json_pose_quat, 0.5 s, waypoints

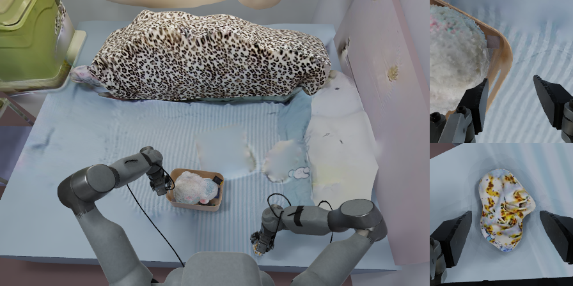R 230 -200 25, -20 8 -98, 37 93 0, 70. L 459 281 169, -4 -2 -100, -41 91 0, 45. Camera 49 10 1413, 48 2 -88, 4 -100 0
{"right": {"position": [0.230, -0.200, 0.025], "rotation": [0.104, -0.189, -0.976, -0.019], "gripper": 0.070}, "left": {"position": [0.459, 0.281, 0.169], "rotation": [0.020, 0.211, -0.977, 0.006], "gripper": 0.045}}

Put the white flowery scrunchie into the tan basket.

{"right": {"position": [0.232, -0.200, 0.018], "rotation": [0.101, -0.191, -0.976, -0.016], "gripper": 0.029}, "left": {"position": [0.458, 0.316, 0.192], "rotation": [0.016, 0.212, -0.977, 0.006], "gripper": 0.060}}
